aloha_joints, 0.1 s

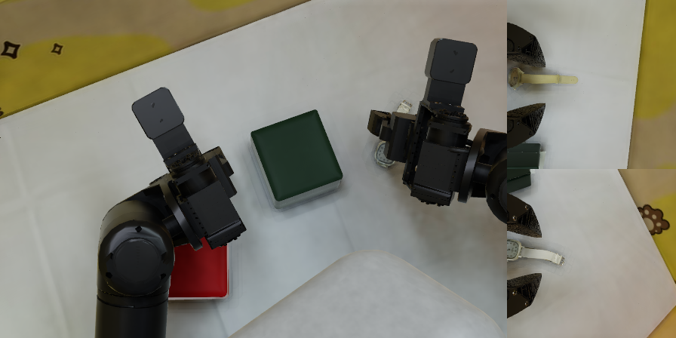R joints -55 -70 101 -130 -114 -22 -69, 355 -285 63, 40 -21 -89, -50 -87 -2, 49. L joints -7 0 -24 -108 78 57 90, 394 30 63, 41 5 -91, 16 -99 2, 49. Camera 159 15 1013, 21 -8 -97, -34 -94 0
[-0.122, 0.001, -0.418, -1.888, 1.362, 0.996, 1.564, 0.53, -0.966, -1.219, 1.757, -2.270, -1.987, -0.376, -1.211, 0.53]

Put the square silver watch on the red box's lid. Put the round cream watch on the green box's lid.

[-0.122, 0.001, -0.418, -1.889, 1.362, 0.997, 1.564, 0.53, -0.963, -1.212, 1.755, -2.264, -1.994, -0.380, -1.213, 0.52]
